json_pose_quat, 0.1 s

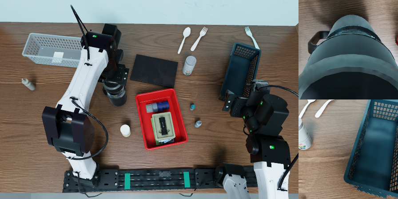R 271 -285 241, 83 -9 -54, -11 -99 -2, 92. L 350 170 178, 3 0 -100, -16 -99 -1, 79. Camera 4 45 891, 36 -2 -93, -1 -100 2
{"right": {"position": [0.271, -0.285, 0.241], "rotation": [0.020, 0.877, -0.054, 0.477], "gripper": 0.092}, "left": {"position": [0.350, 0.170, 0.178], "rotation": [0.002, -0.997, 0.080, -0.013], "gripper": 0.079}}

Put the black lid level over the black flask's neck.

{"right": {"position": [0.271, -0.296, 0.233], "rotation": [0.036, 0.879, -0.075, 0.470]}, "left": {"position": [0.343, 0.169, 0.168], "rotation": [0.001, -0.997, 0.080, 0.005], "gripper": 0.068}}
